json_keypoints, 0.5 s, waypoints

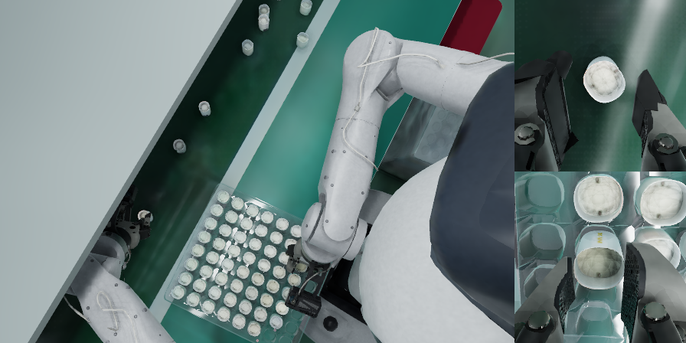R 151 99 66, -3 34 -94, 99 12 1, 28. L 542 180 70, 15 -48 -86, -95 -30 0, 33. Camera 266 103 1011, 9 -16 -98, -88 -48 0
{"right": {"points": [155.4, 58.3, 179.2, 127.6, 96.1, 66.2, 175.3, 101.6, 66.5]}, "left": {"points": [523.5, 237.7, 173.6, 516.2, 172.1, 69.8, 567.2, 188.2, 69.9]}}

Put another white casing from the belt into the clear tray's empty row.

{"right": {"points": [154.1, 58.0, 162.2, 139.9, 97.4, 49.3, 159.8, 99.7, 49.4]}, "left": {"points": [523.4, 237.7, 173.5, 516.5, 172.1, 69.8, 566.8, 188.0, 69.8]}}
